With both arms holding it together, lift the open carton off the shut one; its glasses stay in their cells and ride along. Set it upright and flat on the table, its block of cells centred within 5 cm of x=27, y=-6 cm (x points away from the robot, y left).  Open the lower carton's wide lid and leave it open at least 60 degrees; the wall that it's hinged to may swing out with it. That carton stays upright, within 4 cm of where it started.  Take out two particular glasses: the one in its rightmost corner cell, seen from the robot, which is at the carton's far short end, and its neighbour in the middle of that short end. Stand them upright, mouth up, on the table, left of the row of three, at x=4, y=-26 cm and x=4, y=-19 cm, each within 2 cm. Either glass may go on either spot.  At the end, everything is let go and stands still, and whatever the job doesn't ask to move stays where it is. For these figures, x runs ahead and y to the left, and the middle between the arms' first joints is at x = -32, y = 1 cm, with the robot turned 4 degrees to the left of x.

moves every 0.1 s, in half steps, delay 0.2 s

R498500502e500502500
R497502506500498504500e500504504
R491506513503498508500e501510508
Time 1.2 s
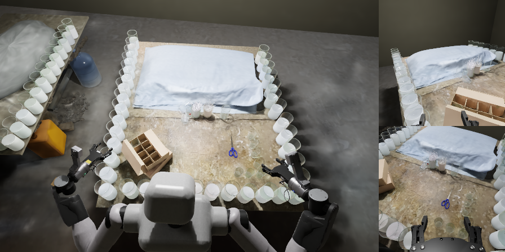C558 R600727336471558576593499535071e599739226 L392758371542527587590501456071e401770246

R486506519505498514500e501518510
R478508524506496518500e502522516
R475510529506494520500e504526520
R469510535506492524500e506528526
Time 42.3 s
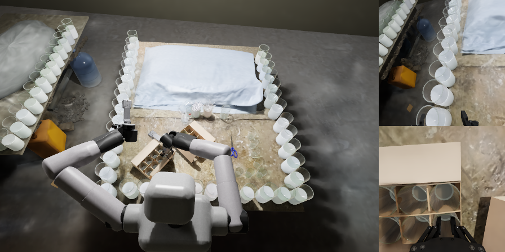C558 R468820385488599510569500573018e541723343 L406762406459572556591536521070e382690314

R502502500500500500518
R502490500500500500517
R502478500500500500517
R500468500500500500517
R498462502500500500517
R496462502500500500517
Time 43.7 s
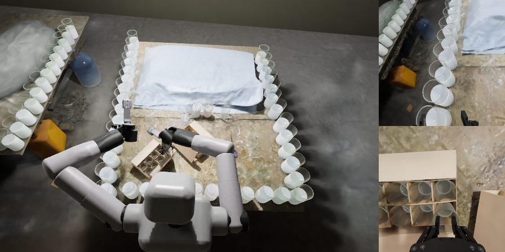C558 R469806385489599510569500573027e543715344 L406762406459572556591536521070e382690314

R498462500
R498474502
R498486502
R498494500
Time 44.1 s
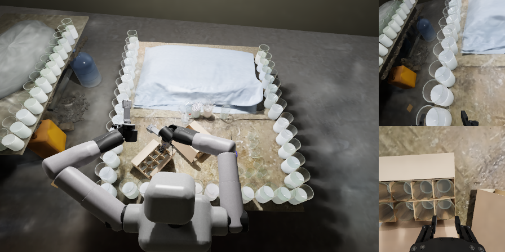C558 R469801385489599510569500573035e544712344 L406762406459572556591536521070e382690314

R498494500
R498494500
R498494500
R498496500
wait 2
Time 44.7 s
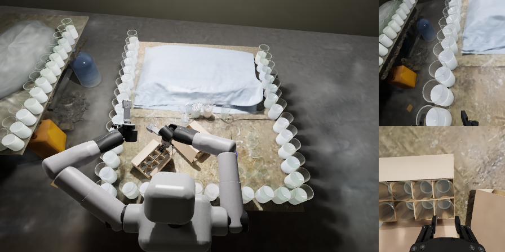C558 R468800385488599510569500573035e544711344 L406762406459572556591536521070e382690314

hold
R498510500500500500466
R500524500500500500466
R500534498500500500478
R500536496
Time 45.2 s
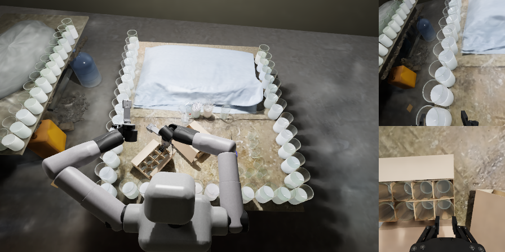C558 R468800385488599511569500573013e544712344 L406762406459572556591536521070e382690314

R500534496
R500534498
R500528498
R500526498
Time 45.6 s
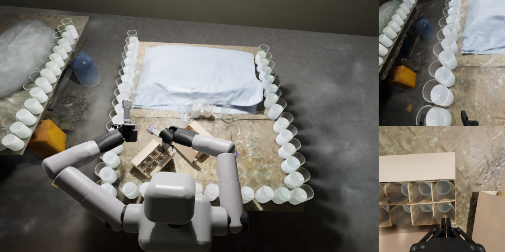C558 R468806385488599511568500573000e544715344 L406762406459572556591536521070e382690314

R500524498
R500524498
R498522498
R498522498
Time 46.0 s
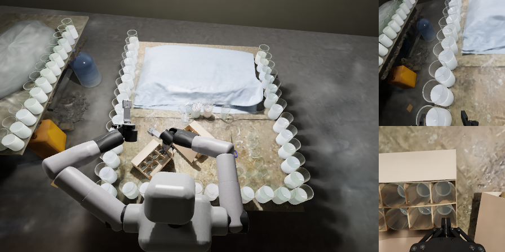C558 R469810385488599511569500573000e543718344 L406762406459572556591536521070e382690314

R500520498
R500518498
R500516498
R500514498
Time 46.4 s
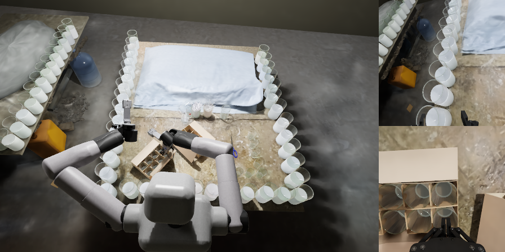C558 R468814385488599511569500573000e543720344 L406762406459572556591536521070e382690314

R500514498
R500512500
R498512498
R498512500
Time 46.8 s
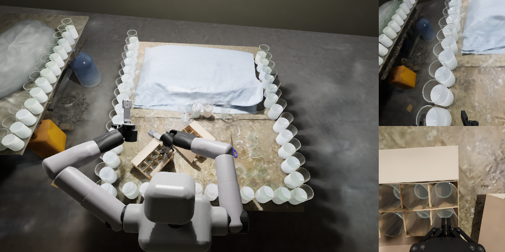C558 R469816385488599510569500573000e542721344 L406762406459572556591536521070e382690314

R500510498
R500510500
R500510498e492496499
R500510498e492496499
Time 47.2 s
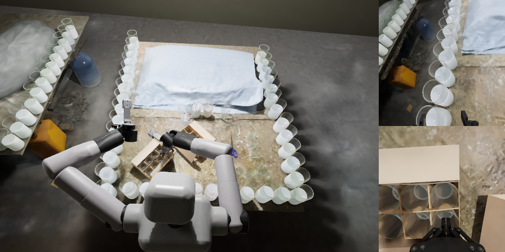C558 R468817385488599510569500573000e542721344 L406762406459572556591536521070e382690314

R500506502
R498506502
R500508502
R500510498
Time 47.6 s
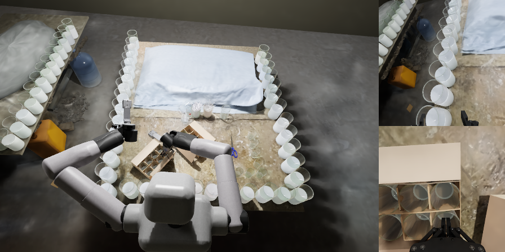C558 R468818385488599510569501573000e541721344 L406762406459572556591536521070e382690314

R500510498
R500510498
R498508500
R498506500500500500535
